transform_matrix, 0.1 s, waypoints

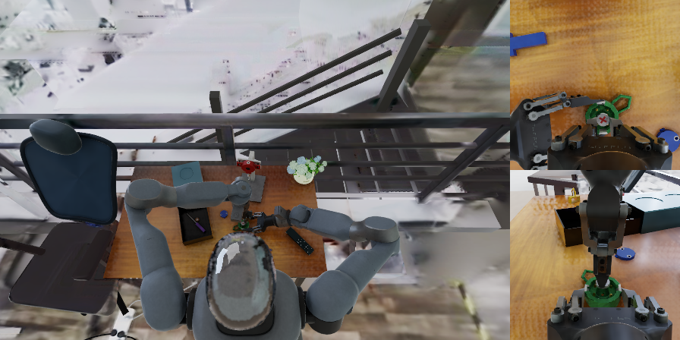R 415 31 12, 8 86 -50, 99 -10 -1, 52. L 414 36 38, -1 0 -100, 19 98 0, 19. Camera -94 -32 1268, 55 1 -84, -1 -100 -1
right matrix: 0.056 0.995 0.085 0.415 0.501 -0.101 0.860 0.031 0.864 -0.005 -0.504 0.012; gripper: 0.052
left matrix: -0.982 0.189 -0.008 0.414 0.189 0.982 -0.001 0.036 0.007 -0.003 -1.000 0.038; gripper: 0.019

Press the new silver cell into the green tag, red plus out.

right matrix: 0.046 0.995 0.085 0.414 0.498 -0.097 0.861 0.031 0.866 0.002 -0.501 0.011; gripper: 0.011
left matrix: -0.983 0.186 -0.010 0.414 0.186 0.983 -0.002 0.036 0.009 -0.004 -1.000 0.029; gripper: 0.000
